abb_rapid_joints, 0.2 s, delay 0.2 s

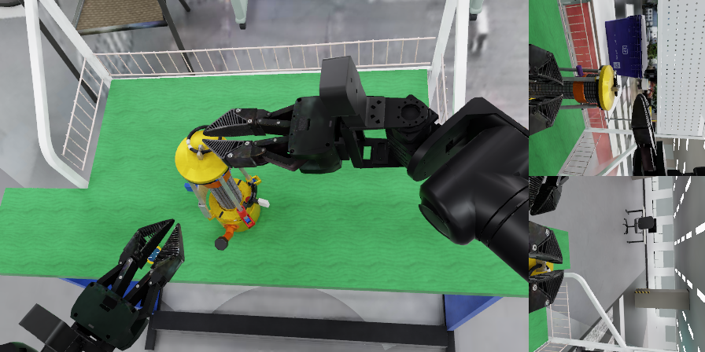R joints -53 -58 71 -102 -65 -2 43, 449 -4 302, 4 99 -16, 100 -5 -2, 10. L joints 13 60 -52 -142 25 1 43, 351 61 215, 90 -40 -14, -41 -91 0, 11. Camera 160 -200 874, 38 19 -91, 10 -98 -16
T_ROB_R: MoveAbsJ [-53.0,-57.8,71.4,-102.0,-64.6,-2.1,43.4], vmax, fine, tool0;
T_ROB_R: g_MoveTo 10.0;
T_ROB_L: MoveAbsJ [13.4,60.0,-51.5,-142.5,25.4,0.5,43.0], vmax, fine, tool0;
T_ROB_L: g_MoveTo 11.4;

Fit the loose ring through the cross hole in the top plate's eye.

T_ROB_R: MoveAbsJ [-65.7,-58.5,71.6,-109.7,-62.6,21.2,40.5], vmax, fine, tool0;
T_ROB_R: g_MoveTo 8.9;
